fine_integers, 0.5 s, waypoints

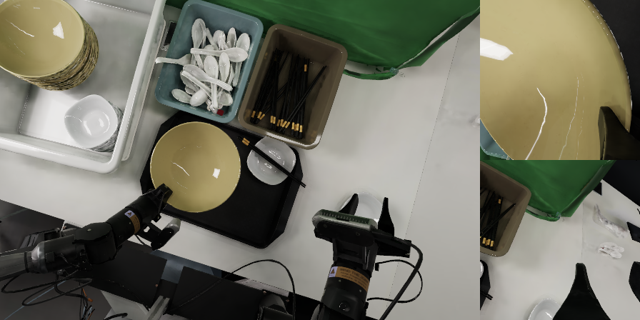R 335 -333 395, 83 -19 -52, 13 -85 51, 44. L 222 55 146, 49 -25 -84, -73 41 -55, 3. Camera 301 -111 966, 7 2 -100, 30 -95 0
33497,-33263,39531,23819,5047,12398,4405,22208,5521,14641,-13943,23651,-6935,305

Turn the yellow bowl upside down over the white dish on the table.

33497,-33264,39483,23825,5040,12394,4502,33499,-5303,20053,-7399,22991,-11332,0
